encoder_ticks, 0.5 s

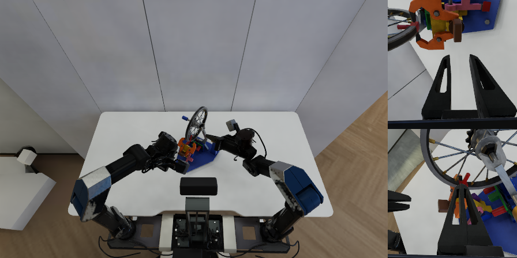R joints 32 97 -47 -37 25 32, 332 -43 216, 54 81 -21, 60 -55 -58, 0. L joints -46 92 -80 44 8 76, 252 104 188, 50 -29 -81, -70 41 -58, 23. Camera -139 4 951, 57 2 -82, 2 -100 -1
2407,3156,1513,1623,2334,2410,0,1519,3100,1134,2545,2143,2918,23

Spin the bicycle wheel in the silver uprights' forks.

2453,3227,1482,1565,2302,2189,0,1519,3100,1134,2545,2143,2918,25
